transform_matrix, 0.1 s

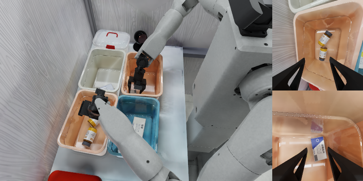R 424 -162 63, 15 47 -87, 98 1 17, 59. L 605 72 213, 36 -24 -90, -92 4 -38, 71. Camera 351 451 1030, 6 -54 -84, -99 -11 0
right matrix: -0.091 0.985 0.148 0.424 0.881 0.010 0.473 -0.162 0.464 0.173 -0.869 0.063; gripper: 0.059
left matrix: -0.127 -0.923 0.363 0.605 -0.970 0.039 -0.240 0.072 0.207 -0.383 -0.900 0.213; gripper: 0.071

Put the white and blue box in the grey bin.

right matrix: -0.093 0.984 0.149 0.424 0.881 0.011 0.473 -0.159 0.464 0.176 -0.868 0.061
left matrix: -0.124 -0.923 0.363 0.605 -0.970 0.037 -0.239 0.072 0.207 -0.382 -0.900 0.213; gripper: 0.072
